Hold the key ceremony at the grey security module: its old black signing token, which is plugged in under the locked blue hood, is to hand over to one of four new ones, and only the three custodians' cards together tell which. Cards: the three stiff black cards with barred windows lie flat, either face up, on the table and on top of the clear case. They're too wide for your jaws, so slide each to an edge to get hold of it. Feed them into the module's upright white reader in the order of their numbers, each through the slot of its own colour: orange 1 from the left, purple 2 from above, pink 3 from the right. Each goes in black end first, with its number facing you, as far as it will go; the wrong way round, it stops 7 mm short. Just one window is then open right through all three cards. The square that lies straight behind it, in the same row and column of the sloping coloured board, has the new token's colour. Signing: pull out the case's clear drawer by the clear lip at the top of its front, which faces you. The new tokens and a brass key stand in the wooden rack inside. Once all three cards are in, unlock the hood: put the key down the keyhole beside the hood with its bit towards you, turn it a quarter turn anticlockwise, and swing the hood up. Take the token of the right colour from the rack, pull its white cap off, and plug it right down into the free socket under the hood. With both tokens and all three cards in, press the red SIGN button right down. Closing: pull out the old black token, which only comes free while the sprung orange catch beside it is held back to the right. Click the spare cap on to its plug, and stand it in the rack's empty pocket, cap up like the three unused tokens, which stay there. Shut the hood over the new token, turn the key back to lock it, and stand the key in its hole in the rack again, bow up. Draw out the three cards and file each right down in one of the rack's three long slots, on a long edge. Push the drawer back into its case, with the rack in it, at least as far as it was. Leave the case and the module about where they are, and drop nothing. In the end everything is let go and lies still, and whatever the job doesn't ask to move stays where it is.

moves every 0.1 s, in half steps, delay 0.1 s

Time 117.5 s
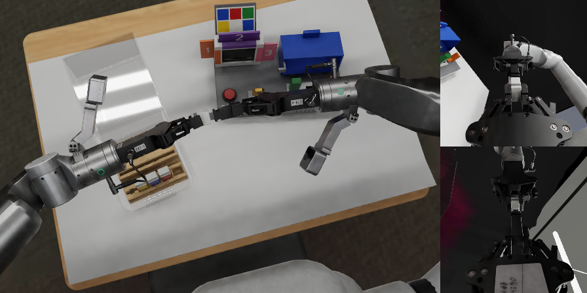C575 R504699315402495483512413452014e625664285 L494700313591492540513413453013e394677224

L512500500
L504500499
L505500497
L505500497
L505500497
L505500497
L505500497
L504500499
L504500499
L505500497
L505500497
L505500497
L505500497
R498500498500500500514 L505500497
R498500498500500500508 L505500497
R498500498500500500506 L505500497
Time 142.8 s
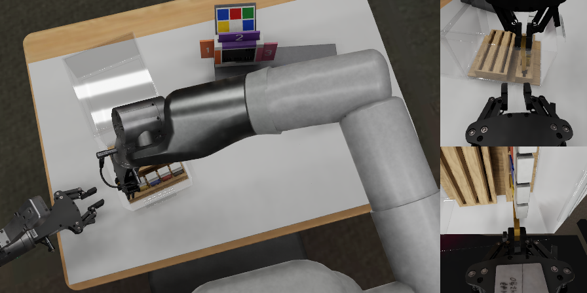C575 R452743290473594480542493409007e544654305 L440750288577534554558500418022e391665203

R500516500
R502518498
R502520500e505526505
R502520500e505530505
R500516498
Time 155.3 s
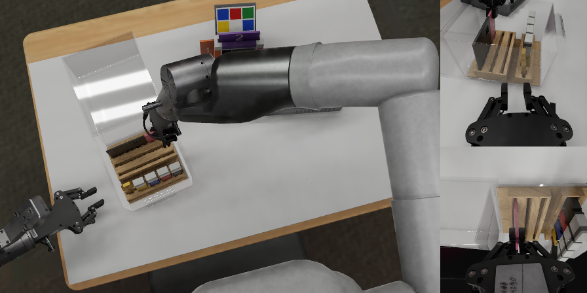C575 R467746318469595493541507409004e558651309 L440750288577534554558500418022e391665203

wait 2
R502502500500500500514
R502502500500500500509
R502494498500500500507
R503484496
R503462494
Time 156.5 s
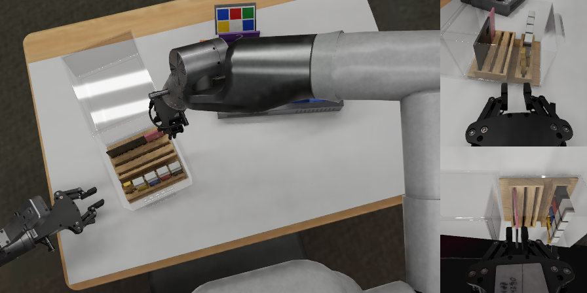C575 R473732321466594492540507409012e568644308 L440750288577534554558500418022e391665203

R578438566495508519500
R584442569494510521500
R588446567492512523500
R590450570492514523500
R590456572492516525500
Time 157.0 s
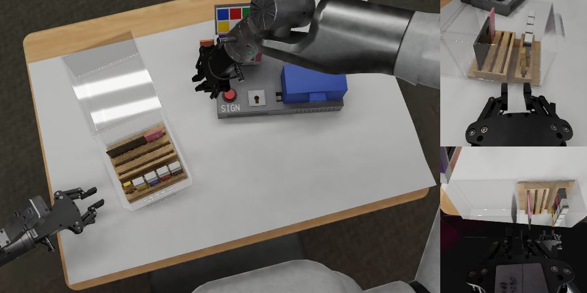C575 R494718338448585490531508405012e592643304 L440750288577534554558500418022e391665203

R591458574492518525500
R593466576489520529500
R593472576489520533500e563546474
R591494574487520540500e554564479
R585510573486520548500
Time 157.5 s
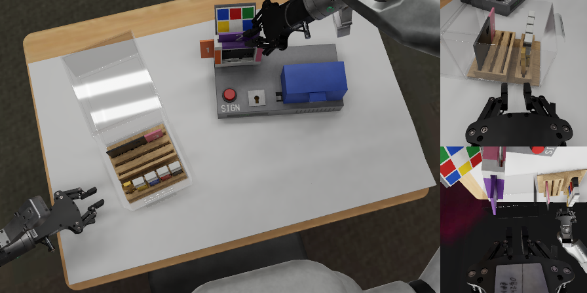C575 R516710356425566493514506401012e608651298 L440750288577534554558500418022e391665203

R549546545485514544500
R513568518488508538500
R483558495492502523500
R473538493497500508500
R460512495
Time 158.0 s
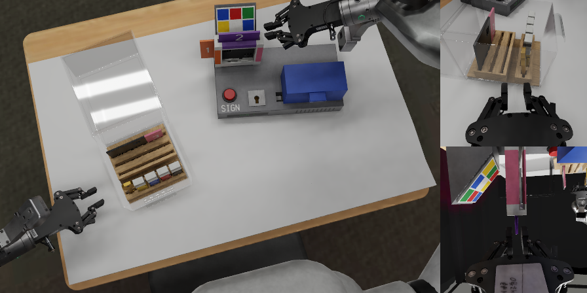C575 R520722362410544494507500400012e610665298 L440750288577534554558500418022e391665203

R460510495
R476502496
R490496498
R496492499
R494492499
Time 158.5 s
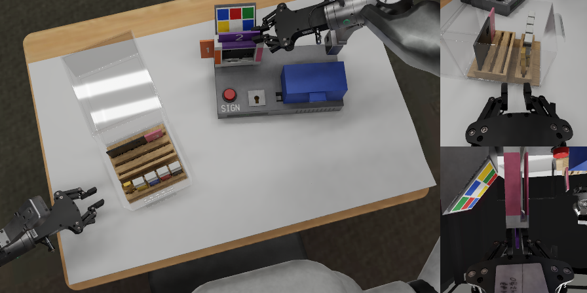C575 R516725362410543494507500400012e608666300 L440750288577534554558500418022e391665203

R494492499
R496492499
R496492499
R496492499
R496492499
R496492499
R496496499
R496498499
R498498500
hold
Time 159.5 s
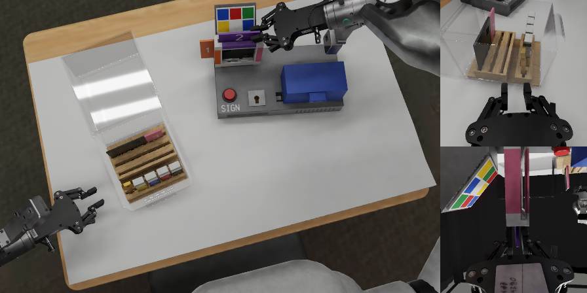C575 R515724362410543494507500400012e608666300 L440750288577534554558500418022e391665203

hold
R500498500500500502488
R500498500500500502488
R500500500500500500494
hold
hold
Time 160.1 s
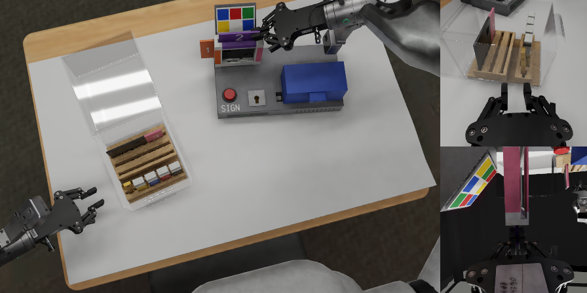C575 R515724361410542493507500400004e608665300 L440750288577534554558500418022e391665203

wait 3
R500490500
R502480498
R502458498
R500444500
R500436500
R500434500
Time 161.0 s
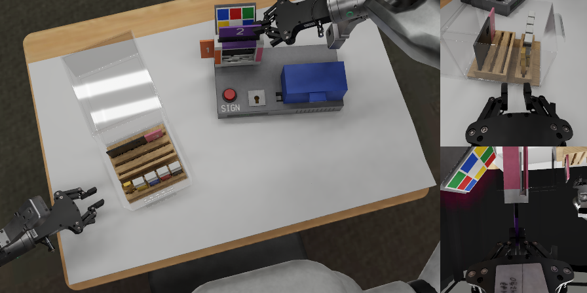C575 R515714361410543494507500400004e610662299 L440750288577534554558500418022e391665203

R500434500
R500434500
R500442500
R500446500
R500468498
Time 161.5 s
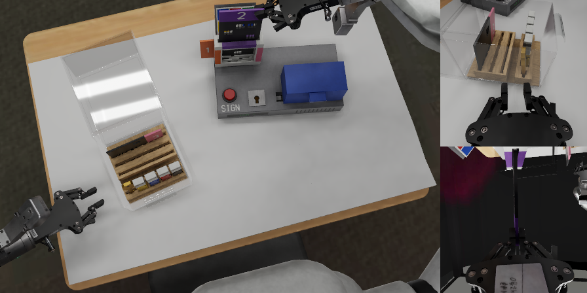C575 R515700361410543494507500400004e612657297 L440750288577534554558500418022e391665203

R500486498
hold
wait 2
R487488490484508499496
R475478478470514499496
R456486460452524498496
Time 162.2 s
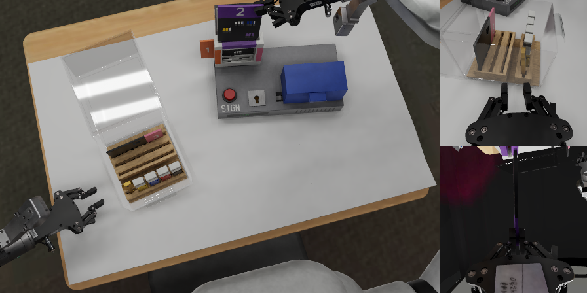C575 R513697359410542494501489401004e613656296 L440750288577534554558500418022e391665203

R445500450438534498496
R443514440434536495496
R445518440435540491496
R449522441439542490496
R453522444445540491496
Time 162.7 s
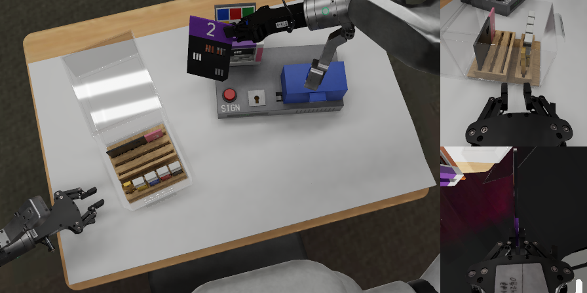C575 R499699348411546504465437431004e616656294 L440750288577534554558500418022e391665203

R455526444443542491496e502514500
R454528446443546489496e495514505
R455530444443548489496
R453530442443548489496
R453530442441548488496
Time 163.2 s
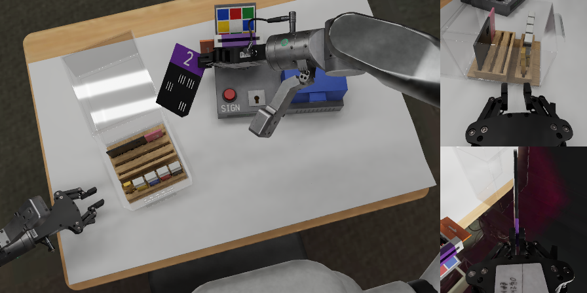C575 R487707335422561515439421502004e612658297 L440750288577534554558500418022e391665203

R455526444441548488496
R456526446441548486496
R455526444442546484497
R456522446442542482497e427524537
R458518450440542482496e423532534
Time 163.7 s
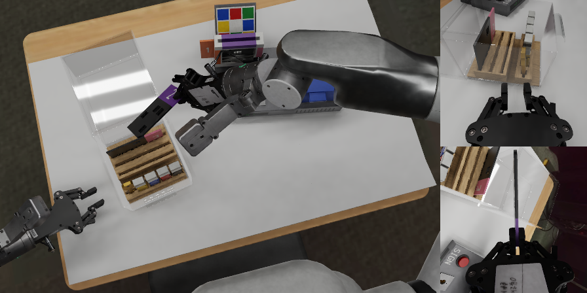C575 R479714323437577510443445561004e599658304 L440750288577534554558500418022e391665203

R457514452438538480496
R457514452437534475497
R464524470453524478497
R475540482468514485496
R489560494483508491496
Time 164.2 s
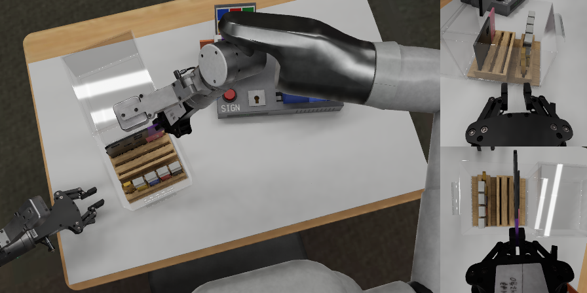C575 R471719313452586486457490590004e582664310 L440750288577534554558500418022e391665203

R496572501495502495496
R500572502
R500566502e494544497
R500562502e495544495
R496556497
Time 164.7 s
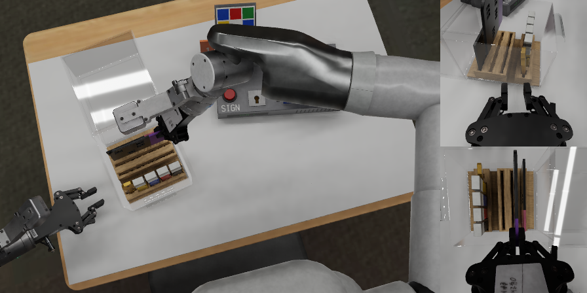C575 R470736314453587485458493590004e579671310 L440750288577534554558500418022e391665203

R496532497
R500514498
hold
hold
R498506502
R498512502
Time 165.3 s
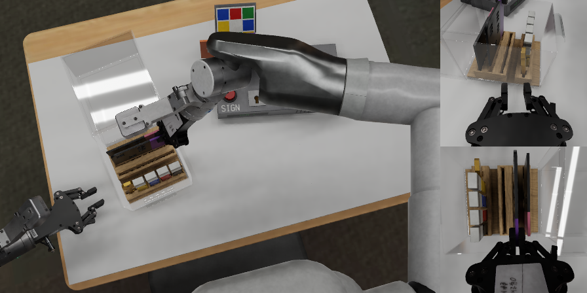C575 R470740314453587485458493591004e578674309 L440750288577534554558500418022e391665203

R498518498
R498520498
R496520497501500494496
R494522499504502488496
R494520499504500490496
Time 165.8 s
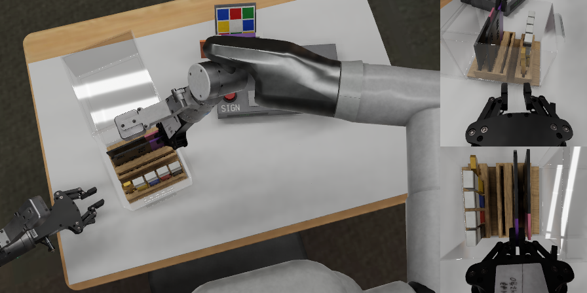C575 R469744314457589486458494591004e576675309 L440750288577534554558500418022e391665203

R496518499503500494496
R500512500
R500506500
R502504500
R502504500
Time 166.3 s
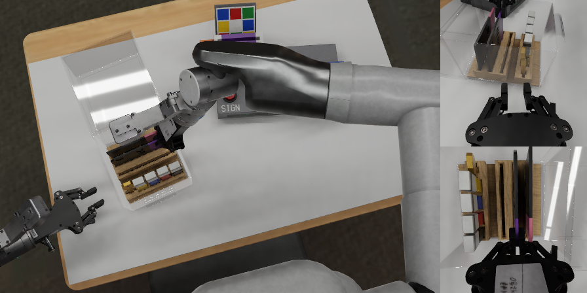C575 R468746314458590487458494591004e574675309 L440750288577534554558500418022e391665203

R502504500
R502504500
R502504500
R502504500
R500504500
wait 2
R502504500
R502504500
R502504500500500500514
R502504498500500500509
R503492494500500500507
R503478494
R501456496
R500442498
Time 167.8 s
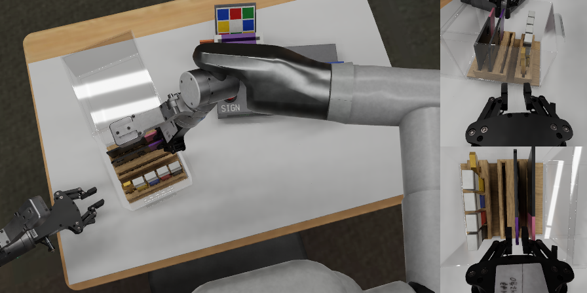C575 R469742313459590487458494591013e575673310 L440750288577534554558500418022e391665203

R509434520500504502500
R520436540498508502500
R536440577498516502500
R548444601498522502500
R554454616498526502500
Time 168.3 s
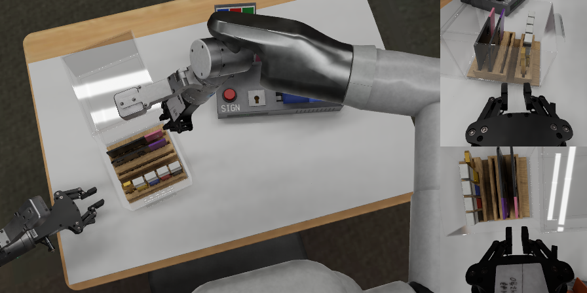C575 R476730325458590489467496594013e579667310 L440750288577534554558500418022e391665203

R552462616497524504500
R549476609497522504500
R548486603498522502500
R539498585498516502500
R532504574498514502500e494508501
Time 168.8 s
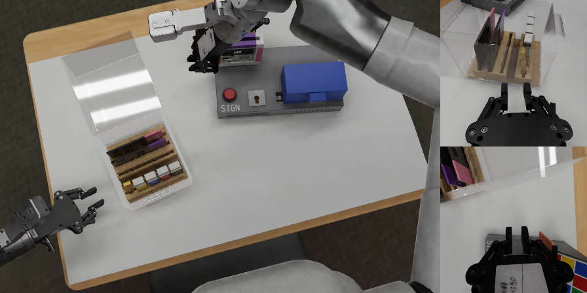C575 R488725351455589495485498599013e583664309 L440750288577534554558500418022e391665203

R527508559498512502500
R518510548495508503500
R505516531
R495526519500504500500
R485532504
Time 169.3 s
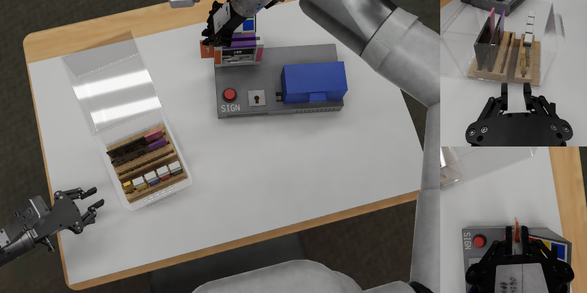C575 R492729362454589497493500600013e581666310 L440750288577534554558500418022e391665203

R482534499
R488520498
R494506497
hold
hold
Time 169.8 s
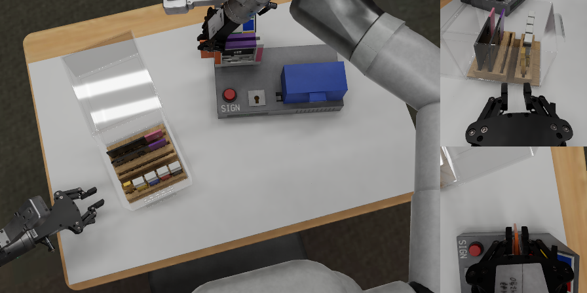C575 R490734362454589497493500600013e579668310 L440750288577534554558500418022e391665203

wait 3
R498498500500500502487
R498498500500500502487
R500498500500500500494
hold
hold
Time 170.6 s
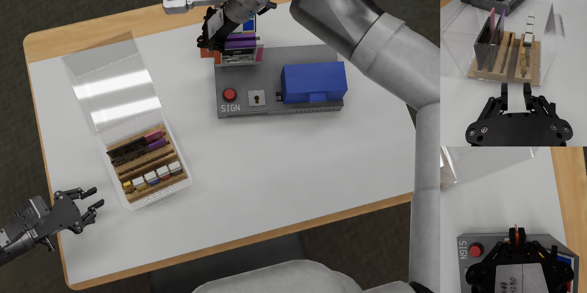C575 R490733362454589497493500600004e577668310 L440750288577534554558500418022e391665203

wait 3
R490502500
R480502499
R460502495
R448502495
R438500494
R436500495
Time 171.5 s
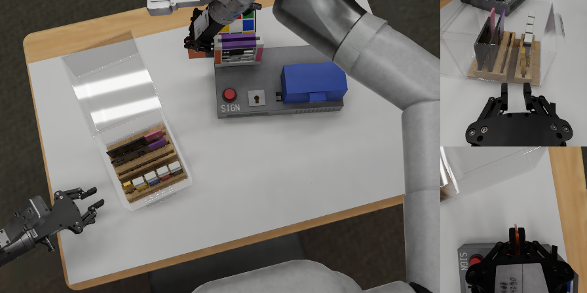C575 R480734361454589497493500600004e570668310 L440750288577534554558500418022e391665203

R436500495
R436500493
R444500495
R450500496
R472500497
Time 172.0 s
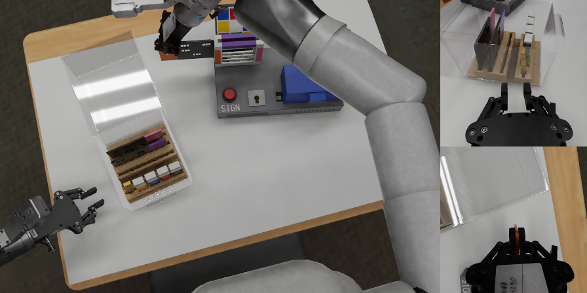C575 R466734360454589497493500600004e557669309 L440750288577534554558500418022e391665203

R488500498
hold
hold
hold
hold
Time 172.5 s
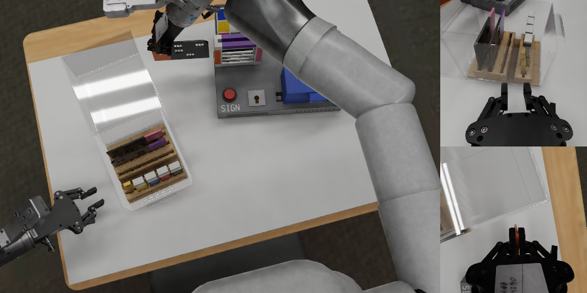C575 R465734360454589497493500600004e556668309 L440750288577534554558500418022e391665203

R499488484
R497478467498498502496
R512466451
R529462446498498500496
R536456439498496498496
R535452435
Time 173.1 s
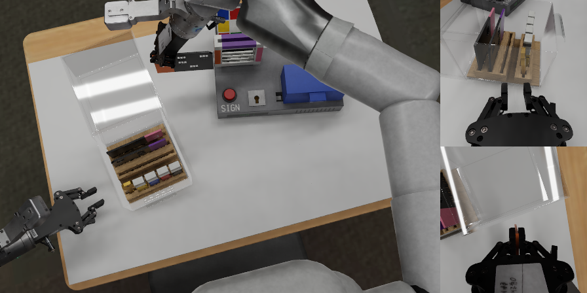C575 R469727348455589494491502600004e566666310 L440750288577534554558500418022e391665203

R534448427498494498496
R535448423498492498496
R504454414500482498496
R479464407502476498496
R441490413506474499496
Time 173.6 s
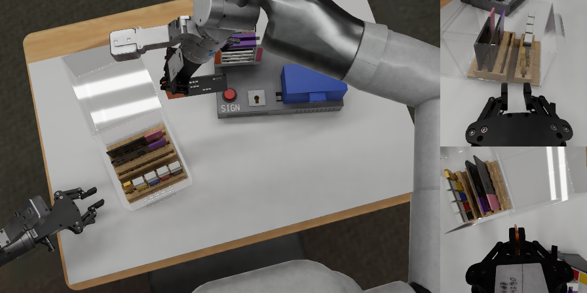C575 R472715328458590489480502598004e573663310 L440750288577534554558500418022e391665203

R417514427508474501496
R415520423506476501496
R426520419506482499496
R436510408506486499496
R444504397506486499496
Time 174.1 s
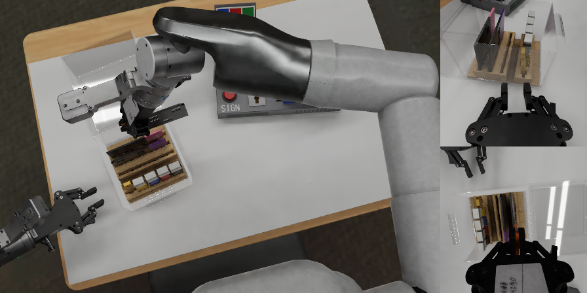C575 R453719308460591489464496593004e560664310 L440750288577534554558500418022e391665203

R462518421504488501496
R478538448500492500496e479514494
R493558481e492516497
R499568496
R502570502
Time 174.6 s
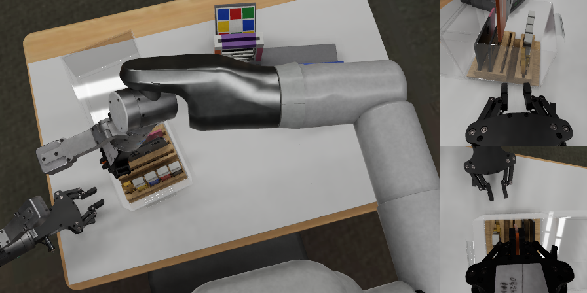C575 R448728297460591488458494591004e553668308 L440750288577534554558500418022e391665203

R502566500
R500558500
R500554502
R500532500
R502514498e500496500
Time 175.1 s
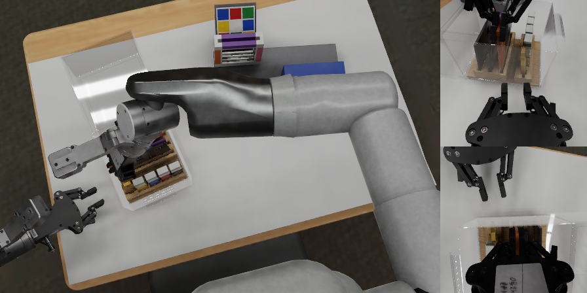C575 R448741298461591488458494591004e552674308 L440750288577534554558500418022e391665203

Re500490502
hold
hold
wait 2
R500506500
R502510502
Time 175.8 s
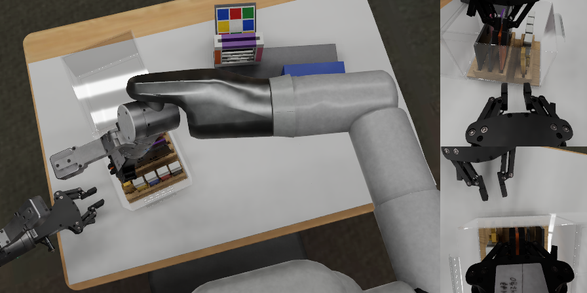C575 R447741298461591488458494591004e553674308 L440750288577534554558500418022e391665203

R502514502
R502518502
R504520503499500506496
R506522503496500512496
R508522503494500509496
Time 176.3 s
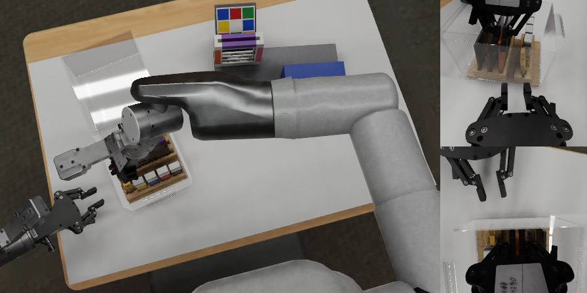C575 R448745298457589487458493591004e554676307 L440750288577534554558500418022e391665203

R506518503e514504502
R502510500e504496503
R504506503
R504504503
R504504503
